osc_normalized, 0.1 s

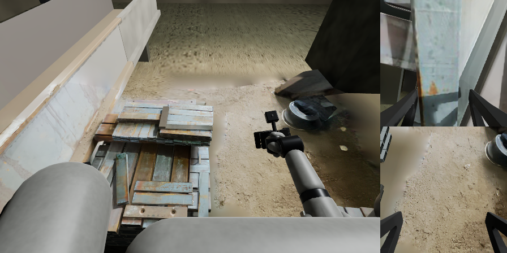R 597 -275 106, 74 -12 -66, 3 -98 21, 89. L 357 428 22, 18 4 -98, 22 -97 0, 57. Base. Camera 64 61 717, 69 0 -72, 0 -100 0

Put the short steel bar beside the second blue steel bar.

[0.000, 0.000, 0.000, 0.000, 0.000, 0.000, -0.98, -0.002, 0.001, -0.002, 0.000, 0.000, 0.000, -0.23, 0.000, 0.000, 0.000]
